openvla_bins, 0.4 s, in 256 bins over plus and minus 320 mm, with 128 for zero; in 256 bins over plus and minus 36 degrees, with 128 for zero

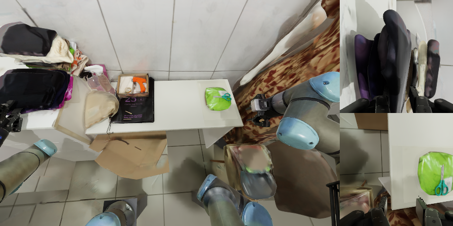R 373 7 616, -5 22 97, -1 -98 22, 46. L -632 -29 536, -11 -79 61, 1 -61 -79, 32. Camera 798, 3 -46 -89

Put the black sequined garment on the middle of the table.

128 128 128 128 128 128 132 127 121 127 124 129 127 0
